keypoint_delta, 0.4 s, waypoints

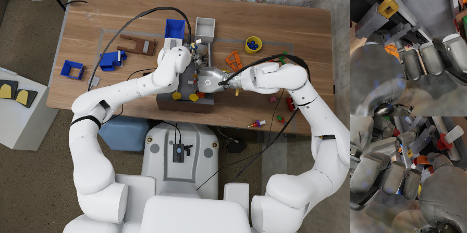R 117 835 306, 2 87 49, 97 10 -21, 9, tips -55 -152 232, -55 -170 234, -29 -143 139, -8 -144 134, 11 -149 126. L 128 868 382, 19 92 -34, 3 34 94, 12, tips -59 156 217, -60 178 219, -33 153 124, -12 156 120, 8 161 112. Camera 1037, 0 98 20, 100 0 0

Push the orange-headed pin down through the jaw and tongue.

R500501500485498503514501497t496506503i499496501 L501501498500496488501504511t500500500i500499500
